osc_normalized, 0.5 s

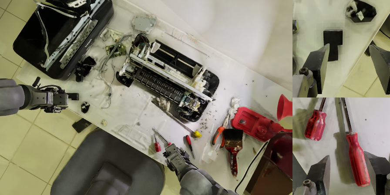R 269 -114 69, 3 17 -99, 96 -27 -1, 41. L 189 376 119, 10 -15 -98, -82 -57 0, 45. Camera 360 93 928, 4 3 -100, 58 -81 1

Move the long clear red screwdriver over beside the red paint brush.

[0.064, -0.119, -0.037, 0.070, -0.021, 0.184, 0.01, 0.000, 0.000, 0.000, 0.000, 0.000, 0.000, -0.05]
